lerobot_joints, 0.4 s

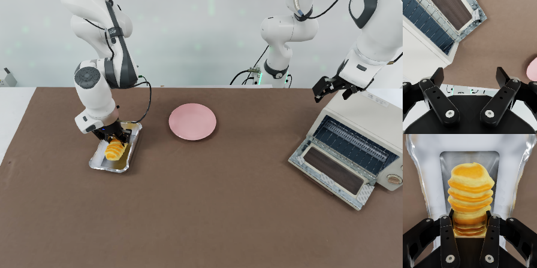R joints -1 2 10 -136 1 137 20, 489 -315 44, -1 2 -100, -17 -98 -2, 49. L joints -5 0 -2 -93 0 84 -9, 517 387 317, -19 1 -98, 10 -99 -3, 87. Camera 1049 -48 872, -59 5 -81, 4 100 4
{"right_j1.pos": -0.8, "right_j2.pos": 2.1, "right_j3.pos": 10.1, "right_j4.pos": -135.7, "right_j5.pos": 0.9, "right_j6.pos": 137.5, "right_j7.pos": 20.4, "right_grip.pos": 56, "left_j1.pos": -4.7, "left_j2.pos": 0.4, "left_j3.pos": -2.4, "left_j4.pos": -92.7, "left_j5.pos": 0.3, "left_j6.pos": 84.0, "left_j7.pos": -9.0, "left_grip.pos": 99}

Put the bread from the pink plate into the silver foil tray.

{"right_j1.pos": -0.6, "right_j2.pos": 3.8, "right_j3.pos": 10.1, "right_j4.pos": -135.3, "right_j5.pos": -1.2, "right_j6.pos": 139.6, "right_j7.pos": 22.1, "right_grip.pos": 82, "left_j1.pos": -4.7, "left_j2.pos": 0.4, "left_j3.pos": -2.4, "left_j4.pos": -92.7, "left_j5.pos": 0.3, "left_j6.pos": 84.0, "left_j7.pos": -9.0, "left_grip.pos": 99}
